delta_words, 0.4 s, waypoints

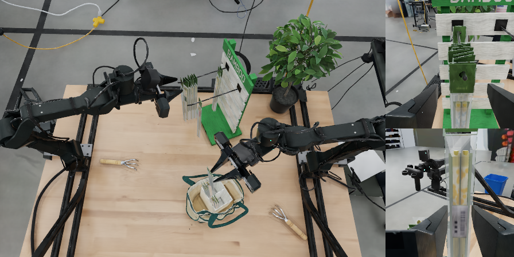R 62 708 179, -84 13 -52, -53 1 85, 21. L -50 719 483, 90 23 36, 37 -1 -93, 45. Camera 1032, 0 91 42, 100 0 0

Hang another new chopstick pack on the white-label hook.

R left 30 up 80 away 10 tipaway 5 ccw 1 tipleft 11 close 11 L left 30 up 30 near 50 tipaway 9 cw 13 open 1
